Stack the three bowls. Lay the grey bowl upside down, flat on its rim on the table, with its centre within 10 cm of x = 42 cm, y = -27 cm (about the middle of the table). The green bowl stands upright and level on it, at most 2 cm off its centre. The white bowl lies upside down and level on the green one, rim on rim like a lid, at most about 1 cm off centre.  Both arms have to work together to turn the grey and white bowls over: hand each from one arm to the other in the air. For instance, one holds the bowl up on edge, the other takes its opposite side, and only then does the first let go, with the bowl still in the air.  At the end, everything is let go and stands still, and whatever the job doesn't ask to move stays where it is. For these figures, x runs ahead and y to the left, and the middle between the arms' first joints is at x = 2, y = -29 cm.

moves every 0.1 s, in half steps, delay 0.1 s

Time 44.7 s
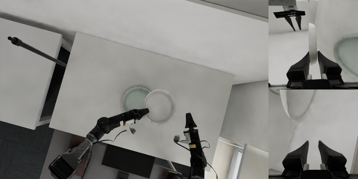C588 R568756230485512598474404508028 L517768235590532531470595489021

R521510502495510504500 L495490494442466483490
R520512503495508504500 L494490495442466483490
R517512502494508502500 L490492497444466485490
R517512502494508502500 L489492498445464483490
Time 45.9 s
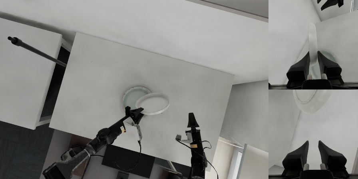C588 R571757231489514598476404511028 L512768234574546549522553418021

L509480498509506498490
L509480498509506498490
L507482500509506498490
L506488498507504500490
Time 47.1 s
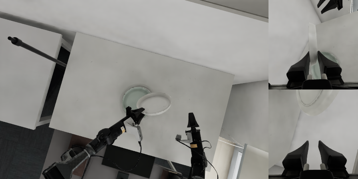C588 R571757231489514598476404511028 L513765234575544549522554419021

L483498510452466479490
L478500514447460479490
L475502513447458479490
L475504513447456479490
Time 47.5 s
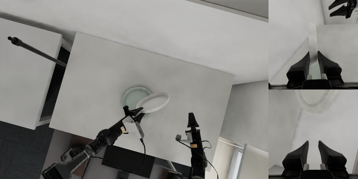C588 R571757231489514598476404511029 L512764235573545551538535415021

L475502513447456479490
L475502513449456478490
L474502515450456477490
L474502515450458477490
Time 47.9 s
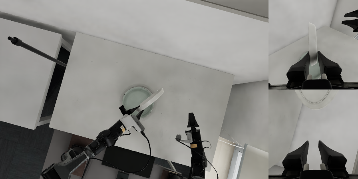C588 R571757231489514598476404511029 L509763238565552555564500423021

L475500516452458479490
L475500516453456477490
L473500517453456477490
L472500519454456479490
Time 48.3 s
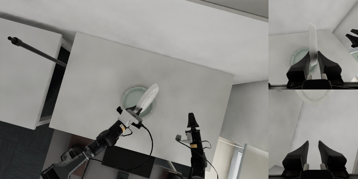C588 R571757231489514598477403511029 L508761239561557555578471444021

L472502516454456479490
L472502513454456479490
L473504510453456480490
L474504509453458480490
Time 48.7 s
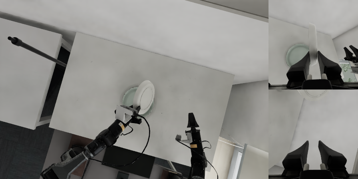C588 R571757230489514598476403511029 L505759241557561555582450470021

L475506506453458480490
L478508504453458480490
L478510501451458481490
L479510498451458481490
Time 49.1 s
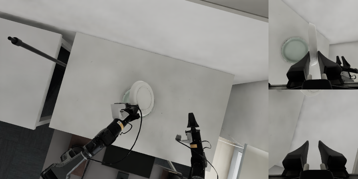C588 R571757230489514598476403511029 L503756241554566551574433508021

L480514497454462485490
L483516498458464487490
L488534501465472496490
L491550504468480504490
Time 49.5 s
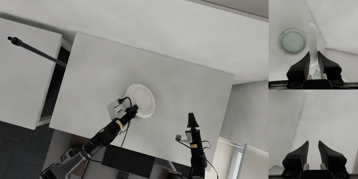C588 R571757230489514598476403511029 L502753240554570547559429538021

L493560508478488511490
L490560507484494515490
L489546506491496514490
L488534504494498512490
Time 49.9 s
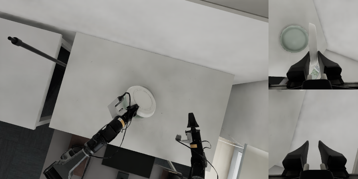C588 R571757230489514598476403511029 L503758241551575543556433549021

L485526504496498511490
L487524502496500511490
L485524504496500511490
L485524504496498511490
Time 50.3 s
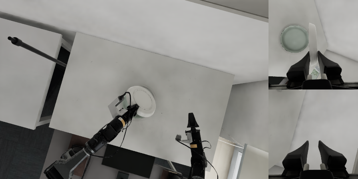C588 R571757230489514598476403511029 L503759241551575542556434550021

L487522502497498510490
L490516500498500507490
L493508500
L496506501
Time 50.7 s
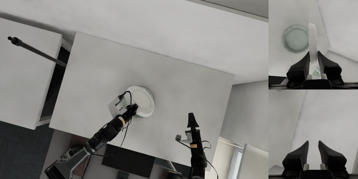C588 R571757230489514598476403511029 L502761241548577541558437551021

L497506500
L497504500
hold
hold
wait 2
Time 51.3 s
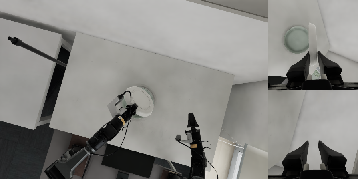C588 R571757230489514598476403511029 L501762241548578541558437552021

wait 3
L511508504498500504490
L519518508496500508490
L524526512494500509490
L526528511492502509490
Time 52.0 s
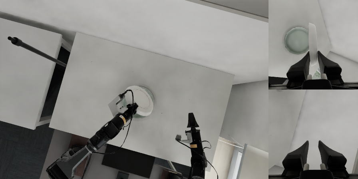C588 R571757230489514598476403511029 L502764243545580540561440552021

L521526504494502505490
L512524499
L508520494
L508516494
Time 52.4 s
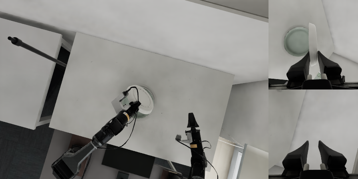C588 R571757230489514598476403511029 L504769244541583537563444554021

L509512496
L509508496
L509504496
L509502496
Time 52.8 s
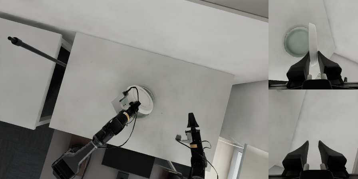C588 R571757230489514598476403511029 L504772244541583537563444554021

L508500494
L508498494
L508498494
L506498495
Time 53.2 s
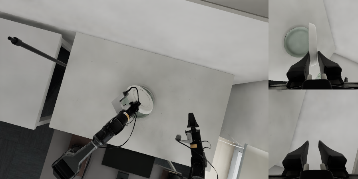C588 R571757230489514598476403511029 L504772244542583537563444553021

L505498496
L503498498
hold
hold
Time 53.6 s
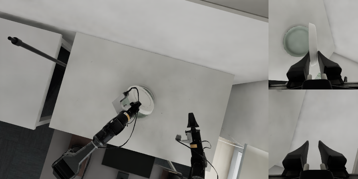C588 R571757230489514598476403511029 L505772244542583537563444553021

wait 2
L505506504502498499540
L512512506502498499540
L500532497500500500540
L485554486498500504539
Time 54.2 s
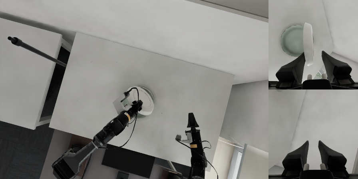C588 R571757230489514598476403511029 L506771244544581538561442553055

L472574479498500504525
L467578475500500503510
L470570477
L476564481
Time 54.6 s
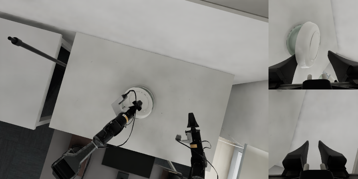C588 R571757230489514598476403511029 L502783240543583537562444554087

L484542489
L484530489
L480524487
L479526486
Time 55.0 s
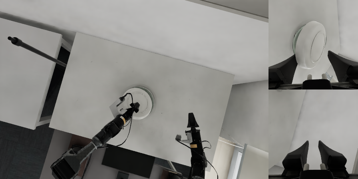C588 R571757230489514598476403511029 L499791238543582537562443554087

L480526487
L486520491
L490518493
L490518493
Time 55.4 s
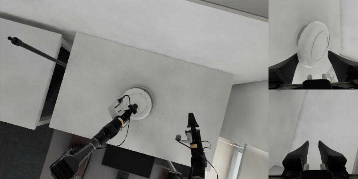C588 R571757230489514598476403511029 L497794236544582538562442554087

L487520492
L487518492
L488520494
L490520493
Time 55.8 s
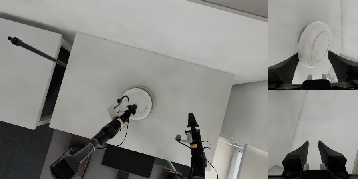C588 R571757230489514598476403511029 L496796235544581538561442553087

L491520494
L491516494
L492514496
L492512496
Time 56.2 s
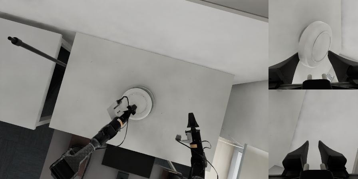C588 R571757230489514598476403511029 L496796235545581539561441553087

L492512496
L492512496
L492512496
L493510498
L496508498
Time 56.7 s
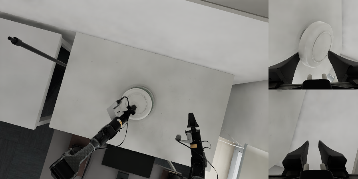C588 R571757230489514598476403511029 L495797234544581539562442553087

L497506500
L497504500
L497504500
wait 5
L502502503
L508500507
L513498510498500501500
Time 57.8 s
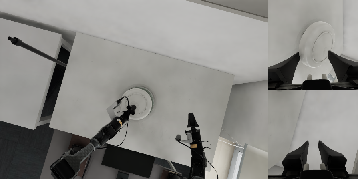C588 R571757230489514598476403511029 L495798234543582538562443553087

L516492515
L519488516
L519488516502500499500
L515488514
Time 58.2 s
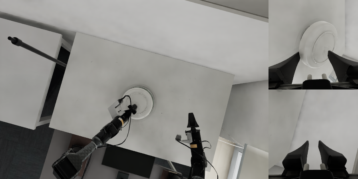C588 R571757230489514598476403511029 L496799235541583537564445554087

L513488510
L504484502
L496482495
L488462491
